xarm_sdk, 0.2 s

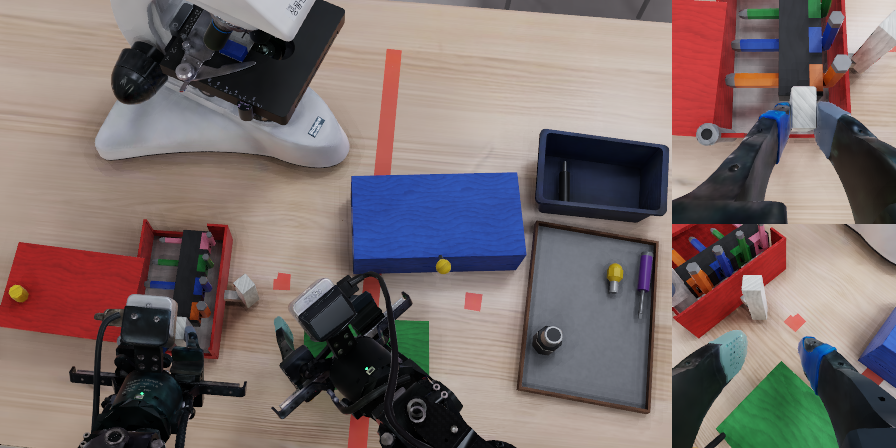R 238 69 88, 57 60 -56, 72 -69 0, 37. L 210 191 62, 72 0 -69, 1 -100 1, 14. Camera 37 13 890, 35 3 -94, 9 -100 0
right.set_servo_cartesian([237.8, 68.7, 87.9, -179.7, -55.9, 46.2])
right.set_gripper_position(342)
left.set_servo_cartesian([210.0, 191.3, 62.0, 179.1, -46.2, 1.3])
left.set_gripper_position(127)

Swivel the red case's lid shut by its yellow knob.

right.set_servo_cartesian([237.7, 68.7, 87.9, -179.8, -55.8, 46.3])
right.set_gripper_position(344)
left.set_servo_cartesian([211.9, 191.8, 55.6, 179.3, -46.6, 1.2])
left.set_gripper_position(0)
